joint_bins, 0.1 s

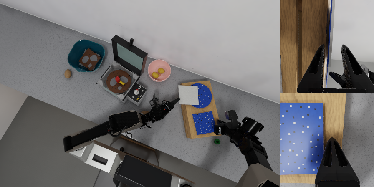R joints -10 106 -68 18 18 -35, 405 -346 113, 43 26 -86, 51 -86 0, 0. L joints -51 147 -75 -78 15 -89, 435 -99 104, 84 -54 -6, 6 -2 100, 27. Camera 204 38 907, 22 9 -97, 38 -92 0

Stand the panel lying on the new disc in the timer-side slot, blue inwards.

128 128 128 128 128 128 0 129 134 116 129 128 130 71
